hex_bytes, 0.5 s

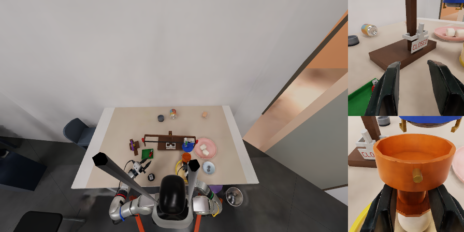R 89 958 346, -20 32 93, 98 9 18, 32. L -187 952 348, 69 1 72, 72 4 -69, 30. Camera 1077, 0 78 63, 100 0 0

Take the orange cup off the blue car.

7DF5708D481C7F878EFE58017F4801800800800A36
